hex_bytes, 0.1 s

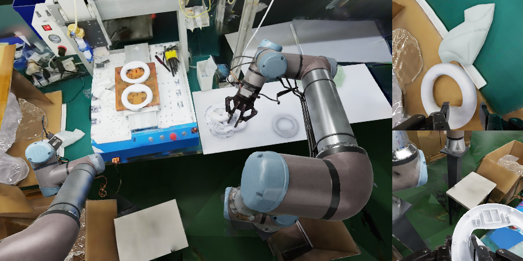R 149 786 404, -34 77 -54, -85 -1 52, 27. L -673 959 318, -47 85 23, 74 53 -42, 45. Camera 1033, 0 91 42, 100 0 0

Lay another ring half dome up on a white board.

800800800800800800FFD8A584070580A8968567AD
